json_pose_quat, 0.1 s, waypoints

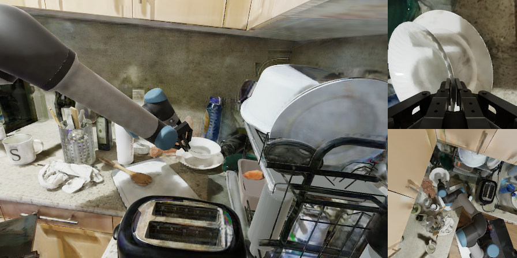R 769 267 90, 54 -3 -84, -84 6 -54, 6. Camera 352 -403 519, 51 77 -39, 85 -51 10
{"arm": {"position": [0.769, 0.267, 0.090], "rotation": [0.193, -0.654, 0.703, -0.202], "gripper": 0.006}}

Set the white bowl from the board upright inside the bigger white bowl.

{"arm": {"position": [0.766, 0.267, 0.056], "rotation": [0.191, -0.654, 0.703, -0.201], "gripper": 0.000}}
